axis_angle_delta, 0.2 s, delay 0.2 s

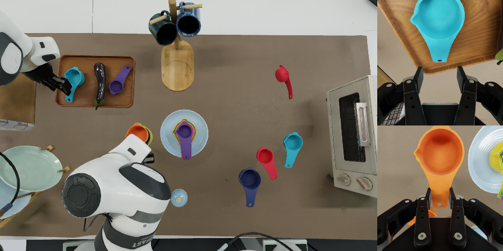R 435 163 105, 15 1 -99, 9 -100 0, 34. L 669 459 75, -23 7 -97, -32 -95 1, 55. Camera 461 -5 753, 11 0 -99, 0 -100 0

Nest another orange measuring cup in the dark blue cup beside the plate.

right position: -0.1 0.0 -0.8; rotation: 0.02 -0.03 1.00 0.4; gripper: 0.0
left position: 0.4 0.0 -1.7; rotation: 0.50 -0.86 0.12 0.3; gripper: 5.4
